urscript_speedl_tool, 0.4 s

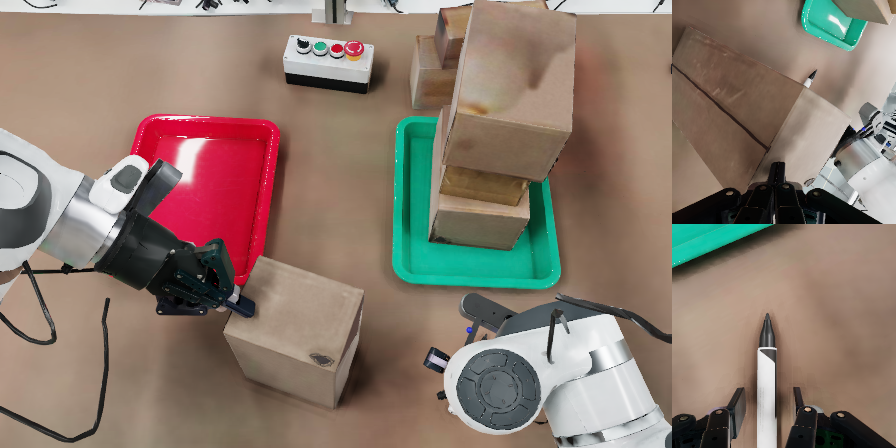R 193 835 211, 15 95 27, 88 -1 -48, 41. L -113 637 246, 75 62 -22, 66 -70 27, 0. Camera 860, 0 87 49, 100 0 0

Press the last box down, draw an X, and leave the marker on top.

speedl(in_tool([0.000, 0.000, 0.006, -0.01, -0.01, 0.01]), a=5) # right
rq_move(255) # right
speedl(in_tool([0.000, 0.000, 0.000, 0.00, 0.00, 0.00]), a=5) # left
rq_move(253) # left
